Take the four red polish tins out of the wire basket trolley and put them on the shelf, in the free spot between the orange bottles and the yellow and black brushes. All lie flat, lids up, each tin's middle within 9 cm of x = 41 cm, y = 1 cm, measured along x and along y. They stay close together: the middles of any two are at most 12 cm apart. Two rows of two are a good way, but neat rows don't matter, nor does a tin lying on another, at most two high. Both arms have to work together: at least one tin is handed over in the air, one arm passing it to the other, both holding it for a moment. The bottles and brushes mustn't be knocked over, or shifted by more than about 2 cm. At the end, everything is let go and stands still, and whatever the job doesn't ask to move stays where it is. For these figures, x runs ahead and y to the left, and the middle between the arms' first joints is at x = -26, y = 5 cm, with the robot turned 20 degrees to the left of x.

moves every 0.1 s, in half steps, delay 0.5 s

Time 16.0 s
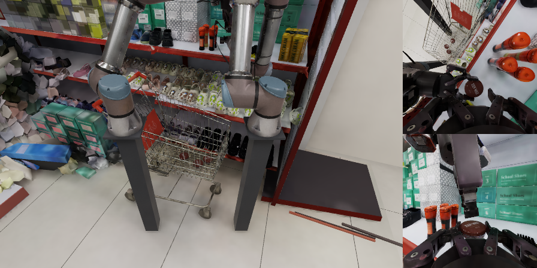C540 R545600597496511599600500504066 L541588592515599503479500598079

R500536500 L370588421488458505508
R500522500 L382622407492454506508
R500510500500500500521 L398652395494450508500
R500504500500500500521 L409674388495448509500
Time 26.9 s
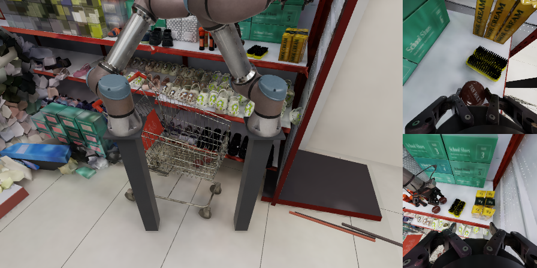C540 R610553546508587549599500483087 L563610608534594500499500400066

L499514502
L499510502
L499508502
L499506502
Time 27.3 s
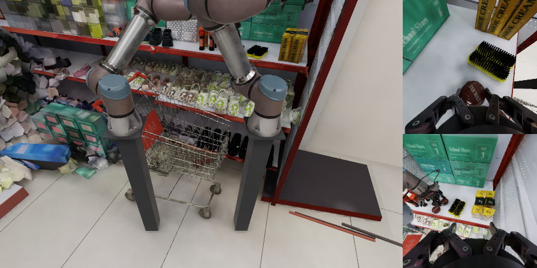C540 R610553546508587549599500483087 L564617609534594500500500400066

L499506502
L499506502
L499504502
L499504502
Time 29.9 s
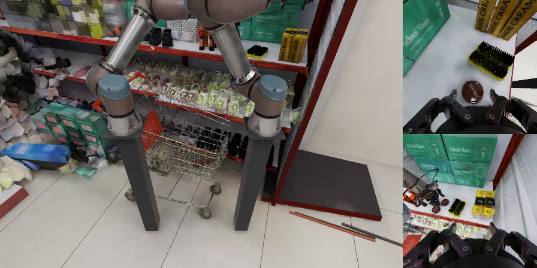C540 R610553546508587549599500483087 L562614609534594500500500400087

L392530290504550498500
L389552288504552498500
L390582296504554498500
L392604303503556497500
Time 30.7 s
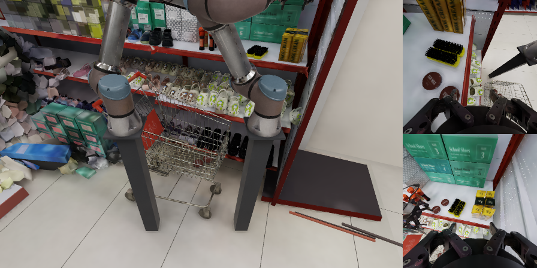C540 R610553546508587549599500483087 L542610572533594492471502404087

L417690366498556496500
L420696374497556497500
L421704380497554497500
L423706384498552499500
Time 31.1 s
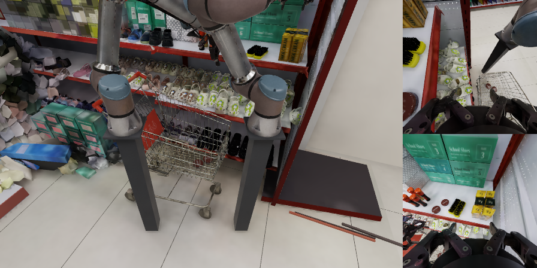C540 R610553546508587549599500483087 L529627547531594485447504415087

L421706386498550499500
L421706386498548499500
L421706389498548499500
L423708390497550500500
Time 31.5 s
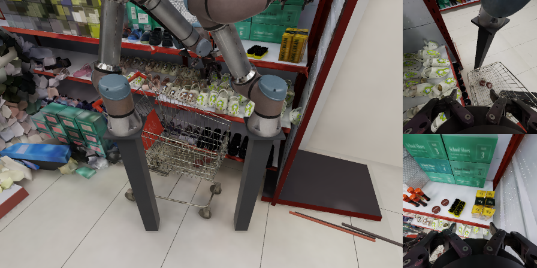C540 R610553546508587549599500483087 L520648534528593478431504428087

L429712395496556499500
L435716400494562500500
L446722412492574501500
L458728422489582501500
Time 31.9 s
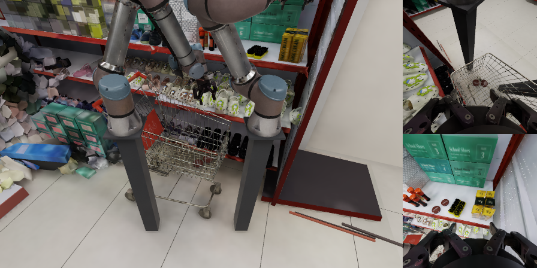C540 R610553546508587549599500483087 L511673520523593472417504444087

L472722440485588503500
L483716452485588503500
L490692463486578504500
L496668471488566505500
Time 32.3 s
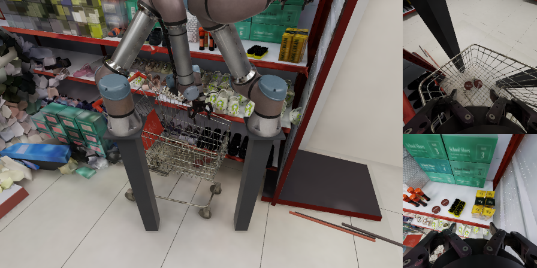C540 R610553546508587549599500483087 L502699508516593466407503465087

L498632477492546504500
L499602483495532503500
L498566487497518503500
L499540492499510502500
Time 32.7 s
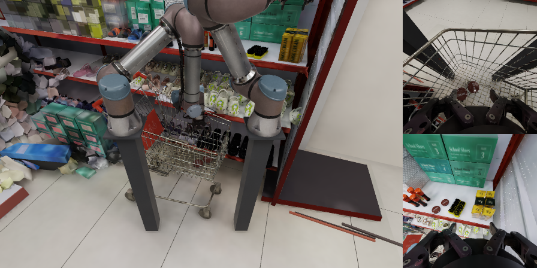C540 R610553546508587549599500483087 L499725500502591458400502499087

L500522494
L500510497
L500504497
hold
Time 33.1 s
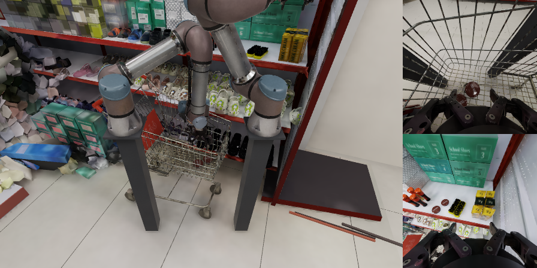C540 R610553546508587549599500483087 L498743497491589455402500521087

hold
hold
L500518494
L498536490
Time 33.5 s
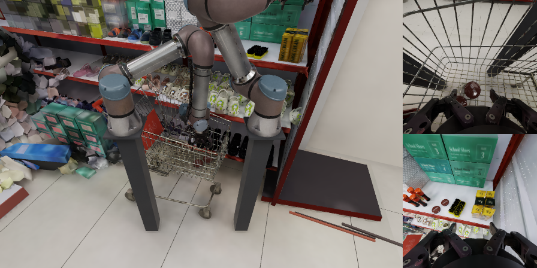C540 R610553546508587549599500483087 L498746497489589455403500524087

L496566486
L496590480
L494598479
L495598478
L496582480
L497566485
L498544490500500500461
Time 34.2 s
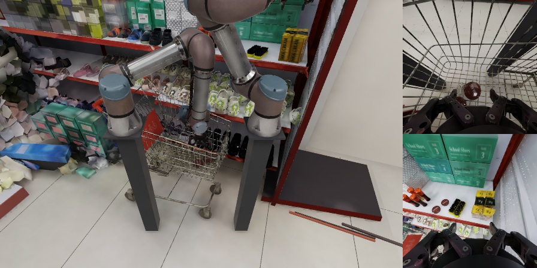C540 R610553546508587549599500483087 L498750496489589455403500524087

L500528494500500500461
L500516497500500500461
L501508498
L501504498500500500474
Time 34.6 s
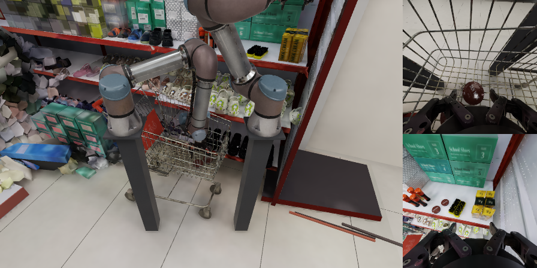C540 R610553546508587549599500483087 L497762493489589455403500524087

L500500500500500500483
L500500500500500500483
L502478504500500500483
L502456510
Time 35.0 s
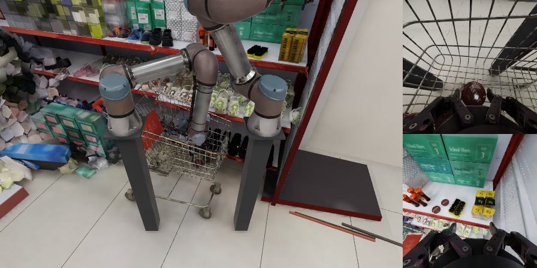C540 R610553546508587549599500483087 L497766492489589455403500524069

L501410517501488498490
L501370524505478497490
L497330531511456496490
L497300537516438493490
L501282545518426494490
L504272551518418494490
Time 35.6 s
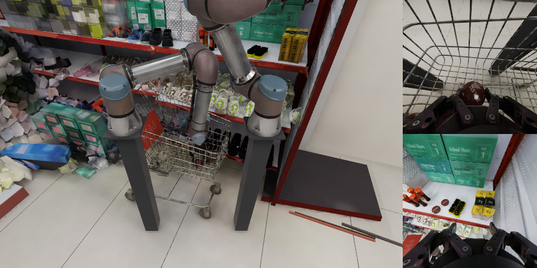C540 R610553546508587549599500483087 L497764493489589455403500524065

L516272561514420496490
L525272569511424496490
L539278578505432497490
L548282586501438498490
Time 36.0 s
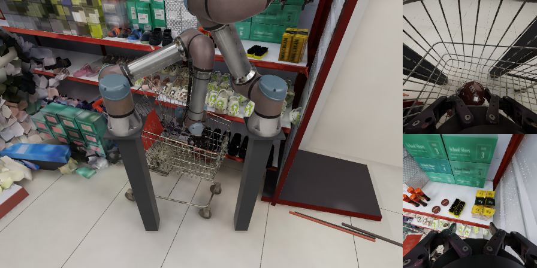C540 R610553546508587549599500483087 L497746496497591458400501509065

L557286590498444499490
L563288596496448499490
L569288598494452498490
L572288601494452498490
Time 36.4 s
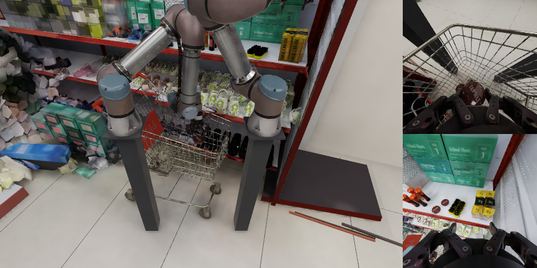C540 R610553546508587549599500483087 L499719503511593465403503476065

L575288600494452498490
L573288599494452498490
L572288601494452498490
L572288601494450498490
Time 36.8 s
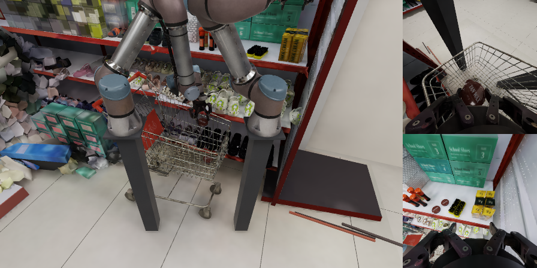C540 R610553546508587549599500483087 L505693514520593469411503454065

L572288603497448497490
L574290605497448497490
L574292610497446497490
L576296614497446497490
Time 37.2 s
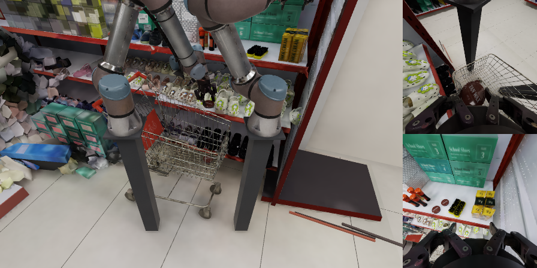C540 R610553546508587549599500483087 L516665527527592472424502435065

L581304624497446497490
L583312631497446497490
L590326645497446497490
L593340656497446495490
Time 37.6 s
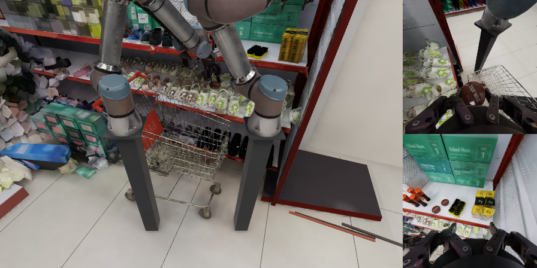C540 R610553546508587549599500483087 L524644538533591476437502422065

L597368669497444495490
L600390682497444495490
L597424688497446495490
L596450689498450496490
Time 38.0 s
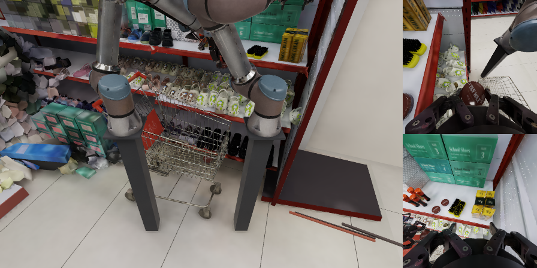C540 R610553546508587549599500483087 L534620553538591483456501410065

L587478679498456496490
L579500667497460497490
L566518645498466499490
L556532626498472499490
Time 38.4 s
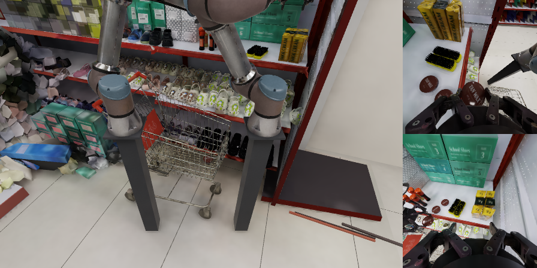C540 R610553546508587549599500483087 L547602575543590492481501402065

L542544596498478499490
L528552571498484499490
L516562545500490500490
L511570528
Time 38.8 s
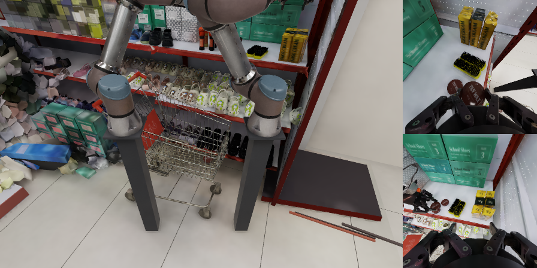C540 R610553546508587549599500483087 L557600594545589499497500400065

L505564515
L501558508
L499542504
L499528502
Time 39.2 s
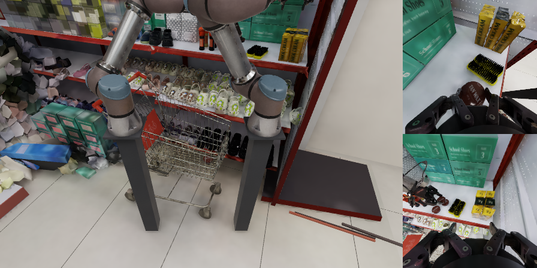C540 R610553546508587549599500483087 L563605607546589503508499400065

L499516502
L497508500
L497504500
hold
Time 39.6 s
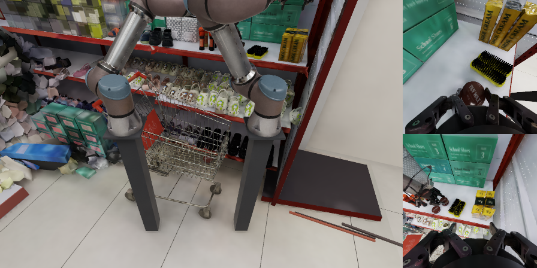C540 R610553546508587549599500483087 L564612609546589504509500400065

hold
hold
hold
L499500502500500500522
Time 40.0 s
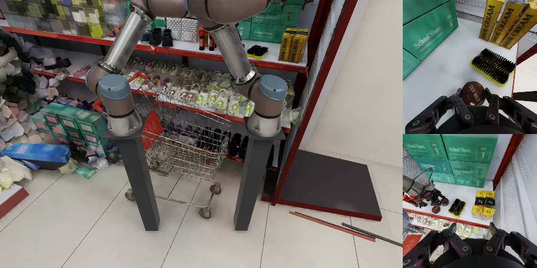C540 R610553546508587549599500483087 L564614609546589504509500400065

L499498502500500500522
L499496502500500500522
L499496502500500500522
L494476500500500500515
L492454501
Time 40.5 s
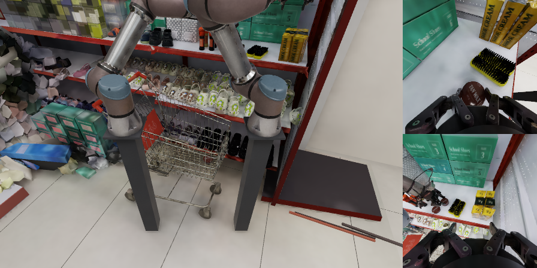C540 R610553546508587549599500483087 L564615609546589504509500400065

L487438494
L483428489
L469434456501504498500
L456442426503508500500
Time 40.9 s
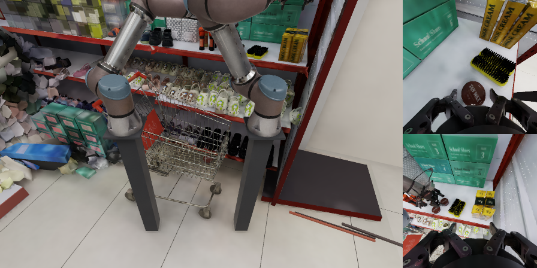C540 R610553546508587549599500483087 L564615609545589504509500400086

L438466379502514501500
L425484341503518503500
L414508314503520503500
L407526298504524501500
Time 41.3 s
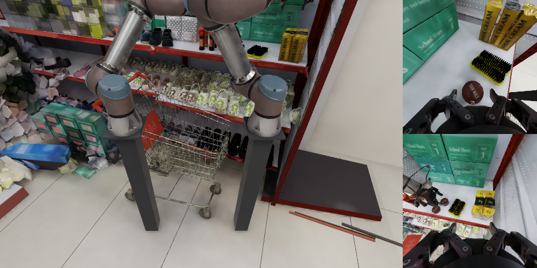C540 R610553546508587549599500483087 L562609609545589504509500400087

L404550292504526501500
L404568289504528501500
L406592296503530503500
L407610303503530503500
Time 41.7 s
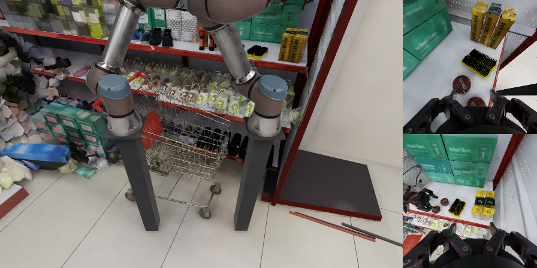C540 R610553546508587549599500483087 L555604596545589503505501400087

L413632316503532503500
L416650327502534501500
L422666342502536501500
L427678354500538500500
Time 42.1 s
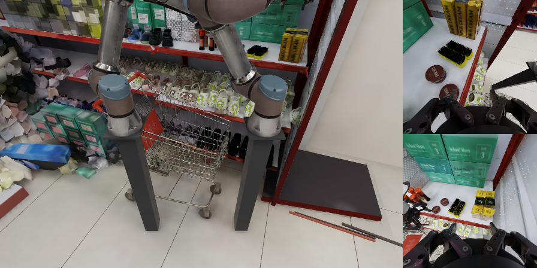C540 R610553546508587549599500483087 L544610572544590499494502400087

L432688364500538500500
L434698371500538500500
L436702375500538500500
L436704377502536501500
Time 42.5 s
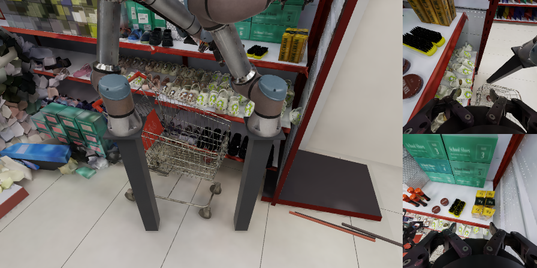C540 R610553546508587549599500483087 L533625549543590495481503402087

L438704379502536501500
L438704379502536501500
L439706380502536501500
L439708383500536500500
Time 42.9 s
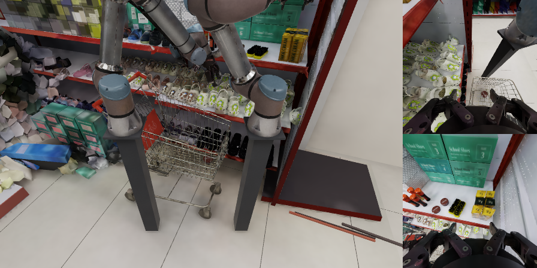C540 R610553546508587549599500483087 L525648533541590488466503406087

L446714397499538502500
L453720410497540500500
L467726440496542499500
L482732466494544498500
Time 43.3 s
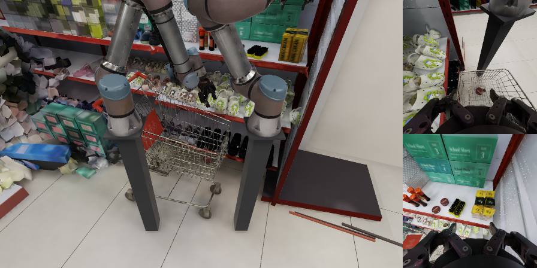C540 R610553546508587549599500483087 L517673518539591483453503412087

L497724495494542498500
L508716515491540498500
L515690523493532499500
L517668523493526499500
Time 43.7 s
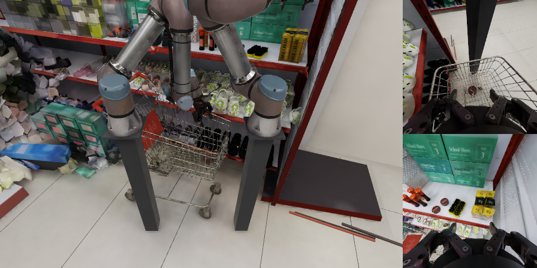C540 R610553546508587549599500483087 L511699506535591477440503420087

L515632516496518499500
L513602509496512499500
L509568505498508499500
L506542502
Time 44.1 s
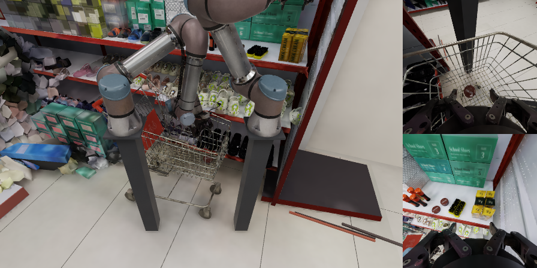C540 R610553546508587549599500483087 L510725504531590469427501432087

L504522501
L502512501
L502506501
hold
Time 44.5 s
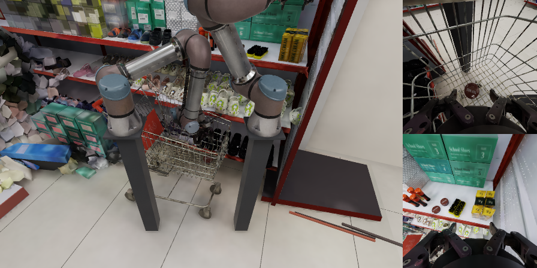C540 R610553546508587549599500483087 L512742506528589464421500439087

hold
hold
L503520497
L504538493
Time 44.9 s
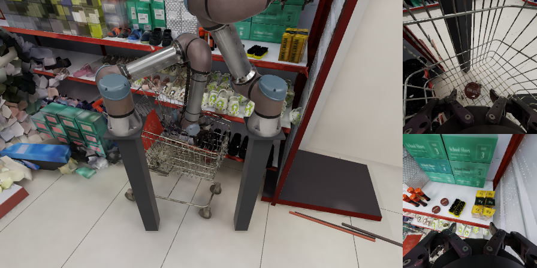C540 R610553546508587549599500483087 L512746506528589463420500440087

L506568487
L510592482
L513600479
L514600480
L511584483
L510568488
L508548491500500500461
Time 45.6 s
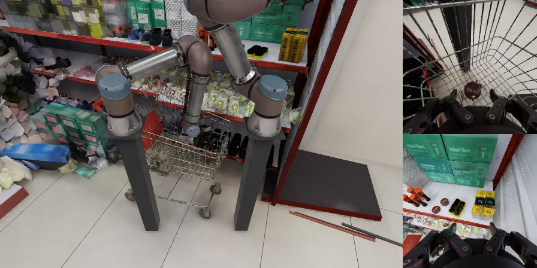C540 R610553546508587549599500483087 L512750506528589463420500440087

L505530494500500500461
L503518497500500500461
L503508497
L501504498500500500474
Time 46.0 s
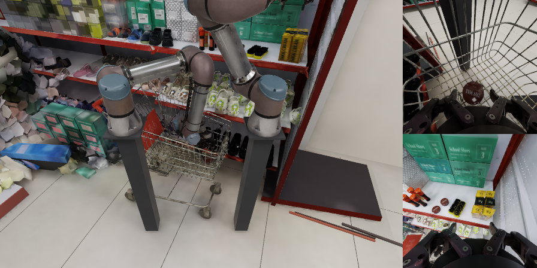C540 R610553546508587549599500483087 L514762504528589463420500440087

L501504498500500500481
L500504497500500500481
L498504499500500500481
hold
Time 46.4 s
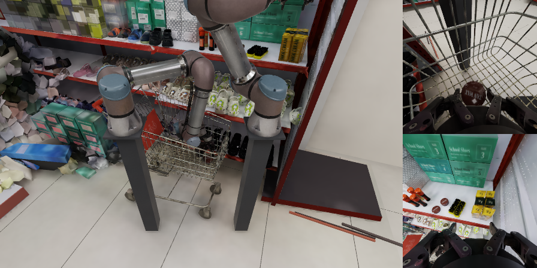C540 R610553546508587549599500483087 L514766503528589463420500440070

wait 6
L495480503
L492458506
L486422507
L485390505502498501490
L475350495503494503490
L469316484502488504490
L467288480503482505490
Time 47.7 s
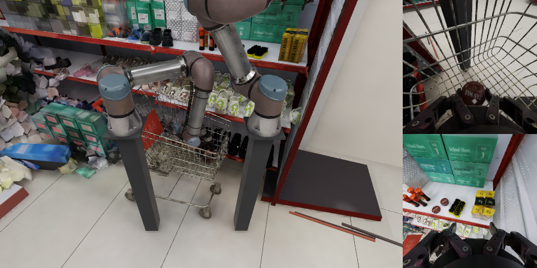C540 R610553546508587549599500483087 L514766503528589463420500440067

L467270477503476505490
L474260491502466504490
L482256506503456503490
L498258533502444501490
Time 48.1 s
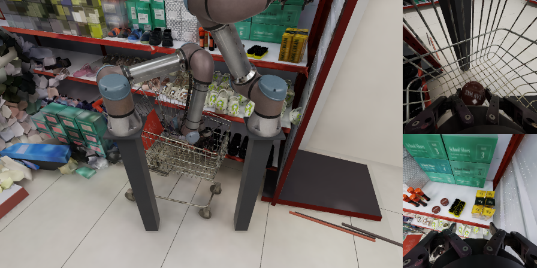C540 R610553546508587549599500483087 L512754503528589463421500439067

L513262556502434501490
L528270581500424500490
L536276599501418498490
L544282611500414497490
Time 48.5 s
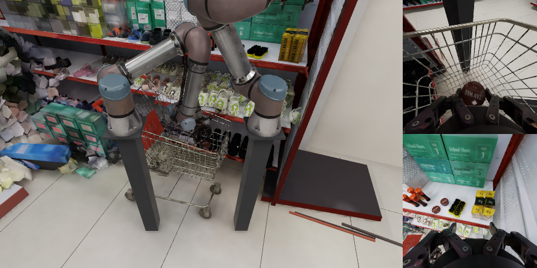C540 R610553546508587549599500483087 L508728502529590467427498432067

L548284620500412497490
L549284621500412497490
L548282622500412497490
L549280621501414498490
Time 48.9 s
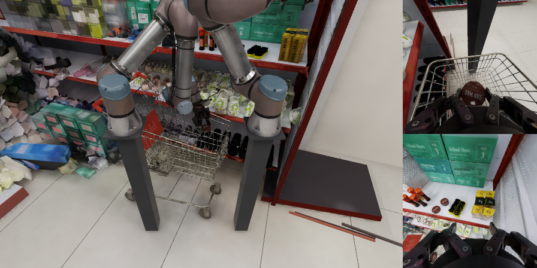C540 R610553546508587549599500483087 L510699507536590476447499415067

L547280621501414498490
L547280621501414498490
L548280622503412497490
L550284629503412497490
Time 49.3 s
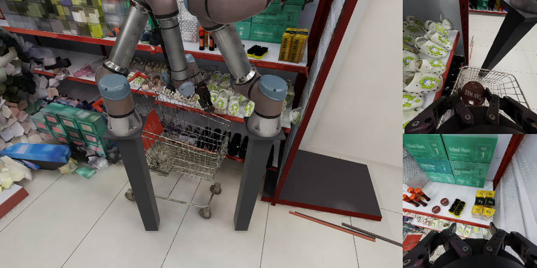C540 R610553546508587549599500483087 L517670523543590493486499401067

L553286632503410497490
L558298644503410497490
L562310655503408497490
L566338669503410497490
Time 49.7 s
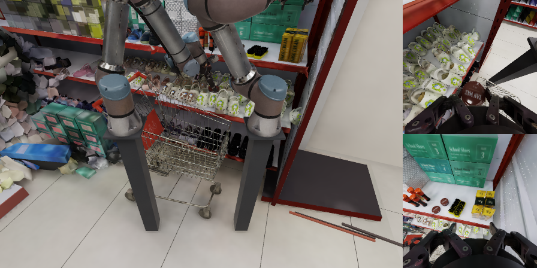C540 R610553546508587549599500483087 L522648536543590507517499402067

L568362679503410497490
L566402679501418498490
L565430676501424498490
L560464658501436498490
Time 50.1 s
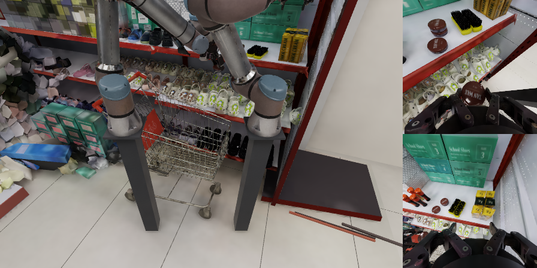C540 R610553546508587549599500483087 L528623553538590523552500415067

L554488643501446498490
L542514612503460500490
L532532585503470500490
L519552555500482500490
